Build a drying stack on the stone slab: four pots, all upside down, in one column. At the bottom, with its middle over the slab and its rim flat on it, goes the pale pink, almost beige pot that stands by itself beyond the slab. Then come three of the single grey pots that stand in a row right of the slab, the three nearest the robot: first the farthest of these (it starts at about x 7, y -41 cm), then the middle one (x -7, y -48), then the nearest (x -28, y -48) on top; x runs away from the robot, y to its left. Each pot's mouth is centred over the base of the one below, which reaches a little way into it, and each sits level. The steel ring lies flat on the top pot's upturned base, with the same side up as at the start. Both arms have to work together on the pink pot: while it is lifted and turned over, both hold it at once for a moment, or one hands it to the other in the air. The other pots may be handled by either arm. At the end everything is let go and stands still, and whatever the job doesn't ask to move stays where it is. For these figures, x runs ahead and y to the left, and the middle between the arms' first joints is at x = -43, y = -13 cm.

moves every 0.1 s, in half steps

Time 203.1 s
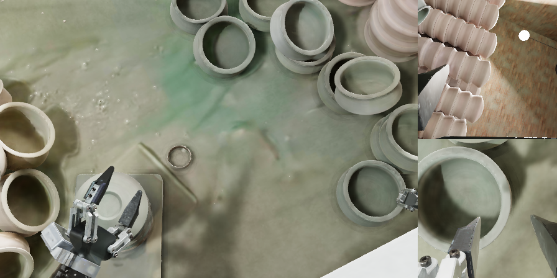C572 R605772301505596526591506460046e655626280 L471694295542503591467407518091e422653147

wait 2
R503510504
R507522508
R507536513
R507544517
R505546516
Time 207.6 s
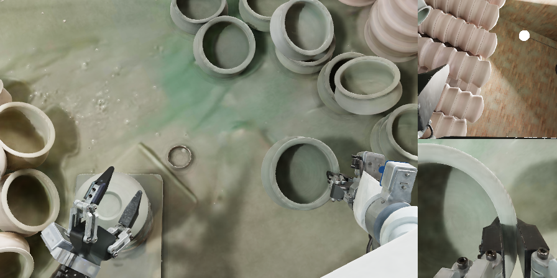C572 R559752313480581555597525499012e654648270 L471694295542503591467407518091e422653147

R405426524527472513490
R404426526526474515490
R403424528526474515490
R407424529527472513490
R407424529527472513490
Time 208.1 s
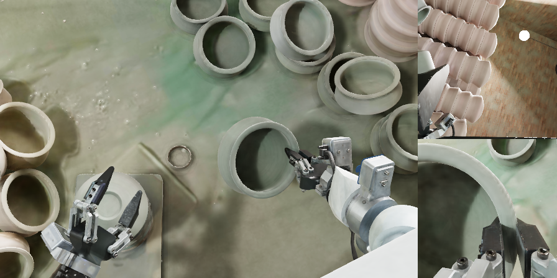C572 R535734320456563564590532530012e652652271 L471694295542503591467407518091e422653147

R407424529527474513490
R407422529527474513490e487528500
R407422529527474513490
R411422534527474513490
R411420534530474513490
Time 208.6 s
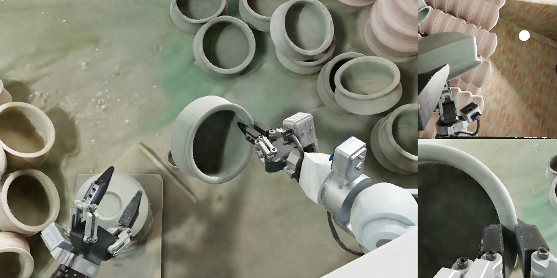C572 R512716327435542563576530558012e648658273 L471694295542503591467407518091e422653147

R411420534530474513490
R416426529527472513490
R422432530527474513490
R437444527528474512490e479524514
R449452521528474512490
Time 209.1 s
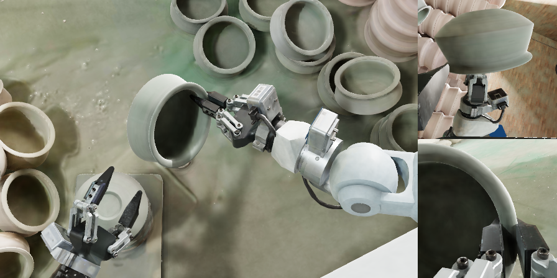C572 R493701333418521553557521580012e643664277 L471694295542503591467407518091e422653147

R470468519522482509490
R479474516516488508490
R487486507507494504490
R496490504
R498492499
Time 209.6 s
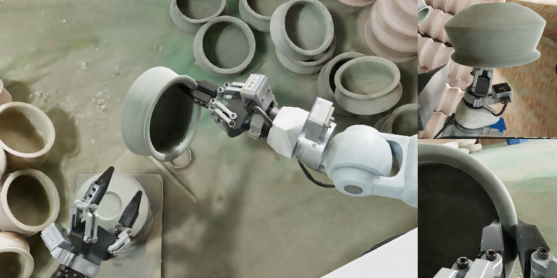C572 R489697335412513546548514587012e641666279 L471694295542503591467407518091e422653147

R498490499
R498490499
R498490499
R497492501
R497494501
R500496500
hold
